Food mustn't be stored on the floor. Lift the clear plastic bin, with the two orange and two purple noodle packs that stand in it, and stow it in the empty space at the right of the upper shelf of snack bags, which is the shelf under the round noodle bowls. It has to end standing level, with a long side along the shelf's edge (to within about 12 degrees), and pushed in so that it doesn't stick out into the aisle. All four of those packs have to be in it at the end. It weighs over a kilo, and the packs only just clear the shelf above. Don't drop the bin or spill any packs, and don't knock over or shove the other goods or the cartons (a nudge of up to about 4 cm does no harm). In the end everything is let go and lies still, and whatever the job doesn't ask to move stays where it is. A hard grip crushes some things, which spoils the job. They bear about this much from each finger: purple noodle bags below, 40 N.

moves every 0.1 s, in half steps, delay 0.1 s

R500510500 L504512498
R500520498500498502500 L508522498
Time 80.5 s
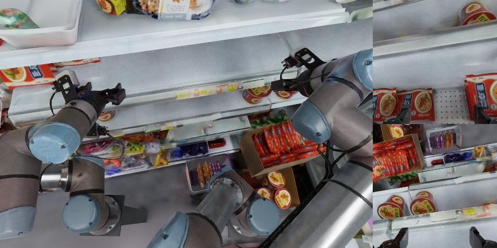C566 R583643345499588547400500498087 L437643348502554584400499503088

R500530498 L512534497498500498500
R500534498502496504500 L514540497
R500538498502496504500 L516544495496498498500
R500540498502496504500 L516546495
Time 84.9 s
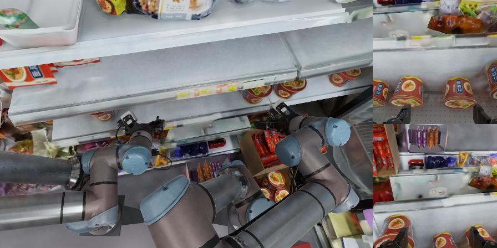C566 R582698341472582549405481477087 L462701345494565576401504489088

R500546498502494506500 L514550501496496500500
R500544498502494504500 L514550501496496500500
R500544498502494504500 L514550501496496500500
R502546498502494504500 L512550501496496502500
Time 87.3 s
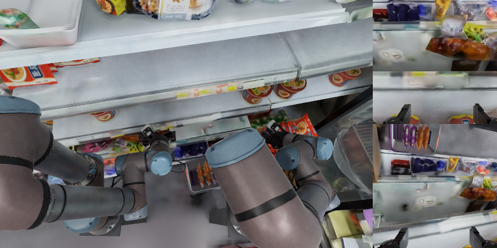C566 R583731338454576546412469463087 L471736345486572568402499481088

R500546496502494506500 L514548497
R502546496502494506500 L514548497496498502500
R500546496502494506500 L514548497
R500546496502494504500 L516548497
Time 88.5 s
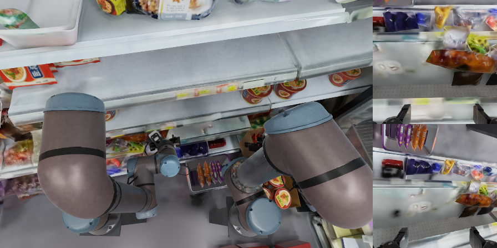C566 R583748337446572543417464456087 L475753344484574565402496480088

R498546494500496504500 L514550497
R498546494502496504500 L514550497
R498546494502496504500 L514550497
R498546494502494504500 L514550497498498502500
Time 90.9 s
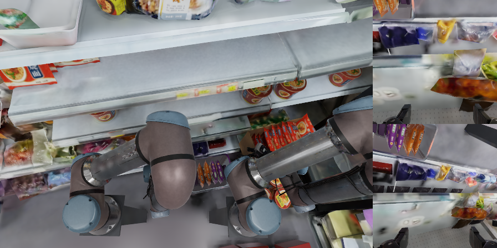C566 R580780332436565540426459447087 L483788341482577561402493480088

R498546494502498502500 L510550496
R498546494 L510550496
R498544492504498500500 L510550494
R498544492 L512550495498500498500
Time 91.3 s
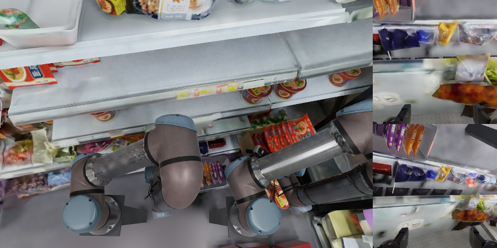C566 R580785331435564540426459446087 L484794341482577561402494480088

R498546492504498500500 L512550495
R498546494 L512550495
R498546494 L510550494
R498546494502498500500 L510550494498500498500
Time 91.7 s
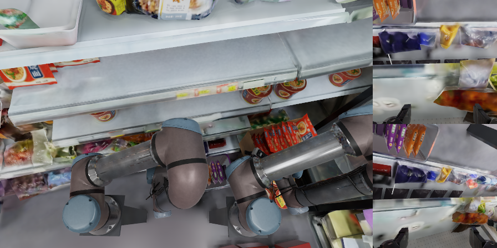C566 R579791330434564540427460445087 L486799340483578561402494480088

R498546494 L510550494
R498546494502498500500 L510552496
R498546494 L512552497
R498546494504498500500 L512552497498500498500
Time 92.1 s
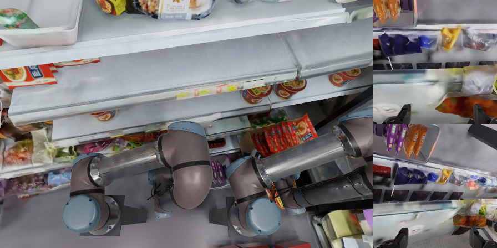C566 R579796330434563540427460444087 L487805340483578560402494480088

R498546494 L512550495
R498546494 L510550494
R498546496 L510550494498500498500
R498546496502498498500 L510550494
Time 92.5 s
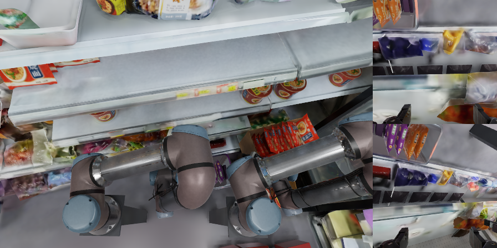C566 R578801329434563541428460443087 L488811339484579560402495480088

R498548496 L510550494498498496500
R498548494 L510550494
R498548494504498498500 L510550494
R498548494 L510550494
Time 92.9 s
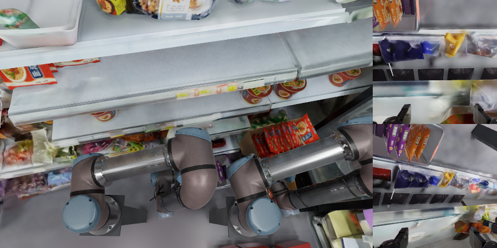C566 R578807328434563541428461443087 L489817339484579559402496479088

R498546494 L512550495
R496546496 L512550495500500496500
R496546496502500498495 L512550495500500496495
R496548496502500498495 L510550494498500496495
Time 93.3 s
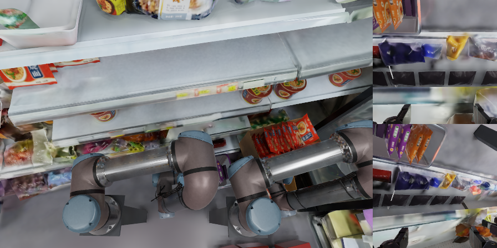C566 R577812328434562541428462442087 L491823338485579559402497479088

R496548496502500498495 L510552494498500496495
R496548496 L510552494
R496548496502498498500 L510552494
R496548496 L512550495
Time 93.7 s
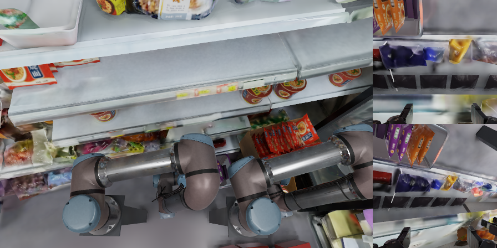C566 R577818327434562542428463441082 L492829338486580558402498479083

R496548496504498498500 L512550495
R496548496 L512550495500500498500
R496548496 L510550494
R496548496 L510550494500502496500
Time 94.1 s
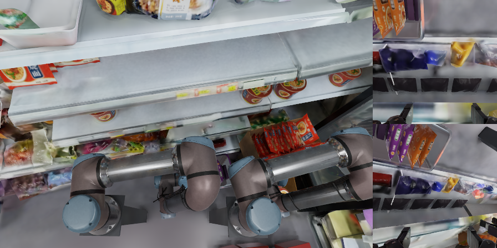C566 R576823327434562542428464440082 L493834337486580558402499479083

R496548496 L510550494
R494548496502498498500 L510550494
R494548496 L510550494
R494548496 L510550494498500498500
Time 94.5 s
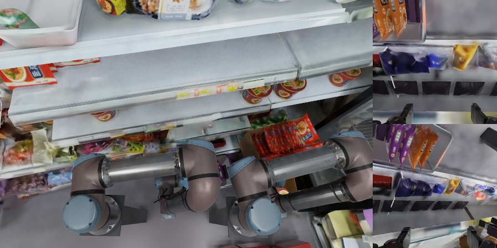C566 R575829326434562542428465440082 L494840337488580559402500480083

R494548496 L510550492
R494546496502498498500 L510550492498500496500
R494546496502498498493 L510550492498500496493
R494548498504498498493 L510550492500500496493
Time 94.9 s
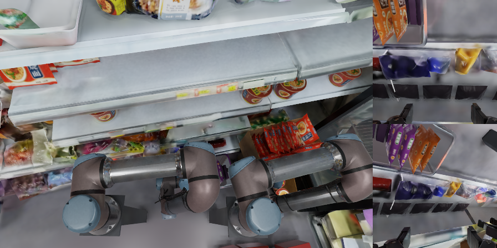C566 R574834326434562542429465439082 L496846336488581558402501480083

R494548498504498498493 L510550492500500496493
R494548498 L510552492
R494548498 L510552492
R494548498 L510550494
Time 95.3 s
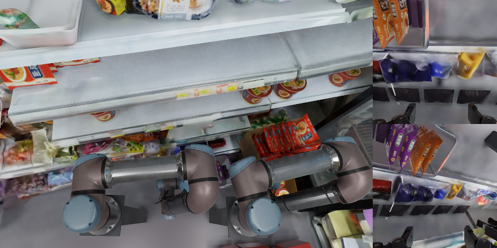C566 R573840325434562542429467438075 L497852335490581558402502480076

R494548498502498498500 L510550494
R494548498 L510550494500500498500
R494546498 L510550492
R494546498 L510550492
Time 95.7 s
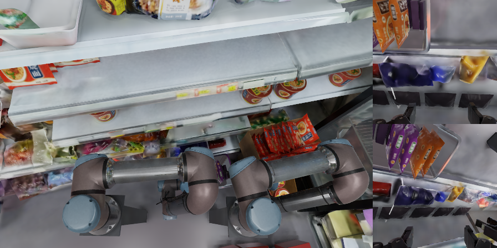C566 R573845325434562542429467437075 L498858335490581558402503480076

R494548498502498498500 L508550492498502498500
R494548498 L508550492
R494548498 L508552492
R494548498502498498500 L510550492
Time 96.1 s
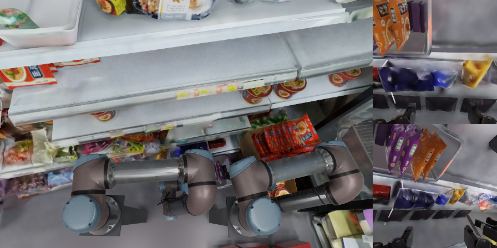C566 R572851325434562542430468437075 L499863334491581558402504480076

R494548498 L510550492
R494548500502496498500 L508550492500500498500
R494548500502496498494 L508550492500500498494
R494546500502496498494 L508550490500500498494
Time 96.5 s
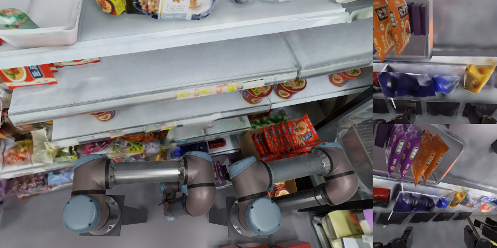C566 R571856324434562542430469436075 L501869333492581558402504480076

R492546500502496498494 L508550490500500498494
R492546498 L508550490
R492546498 L510552492
R492548498500498498500 L510552492500502498500
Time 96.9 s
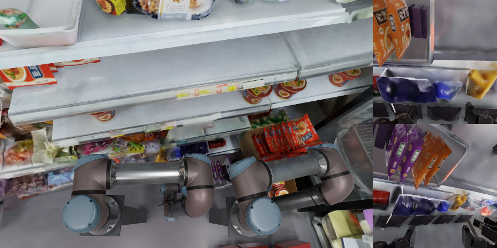C566 R570862324434562542431470435069 L502875332493581558402505480070

R492548500 L510552492
R492548500500496498500 L508550492
R494546500 L508550490
R494546500 L508550490
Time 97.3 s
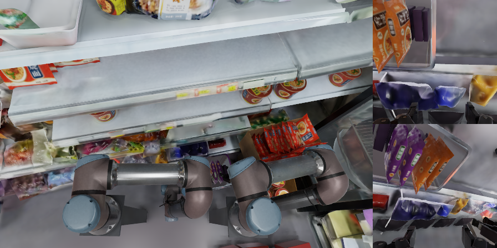C566 R569867324434563541431470434069 L503881331494581558402506481070

R494546500502496498500 L508550490500500498500
R494546500 L508550490
R492548500 L508550492
R492548500502496498500 L508550492
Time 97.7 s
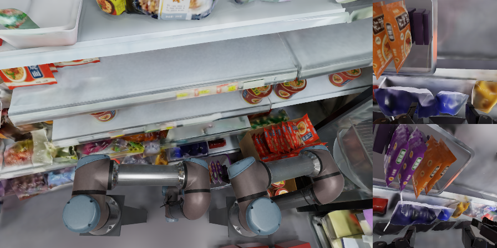C566 R569873324434563541432471433069 L505887330494581558402506481070

R492548500 L508550492500500498500
R492546500 L510550492
R494546500500496498496 L510550490500502498496
R494546500 L510550490500502498495
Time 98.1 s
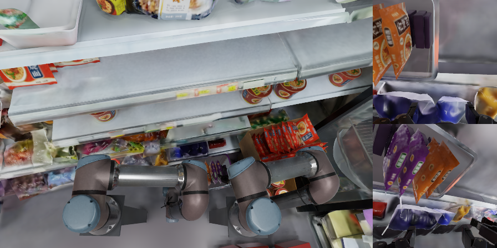C566 R568878324434563540432472432069 L506892330495581558402507481070

R494546500500496498495 L508550490500502498495
R492546500 L508550490
R492548500500496498500 L508550490
R492548500 L508550492
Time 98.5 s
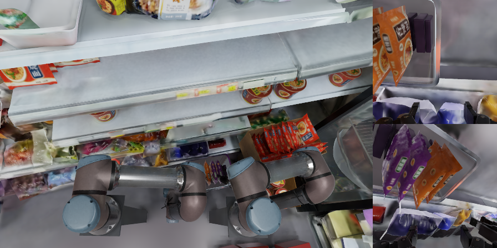C566 R567883324433563539433473431065 L507898329496581558402508482066

R492546500 L508548492
R494544500502496500500 L508546492500500498500
R494536500 L506538492
R496532500 L506536494
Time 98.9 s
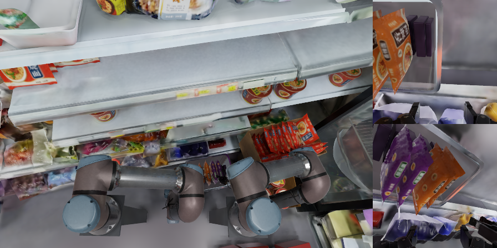C566 R566889324433564539434473430065 L508904328496581558402509482066

R496530500500496498500 L504532494
R496528502 L504532494
R496528502 L504530494
R496526500 L504528494
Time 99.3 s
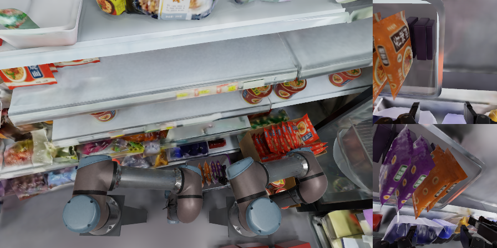C566 R566892324433564538435473429065 L509908327497581558402509482066

R496524500 L504526494
R496522500 L502522496
R496520500 L502520496
R496518500 L502518496
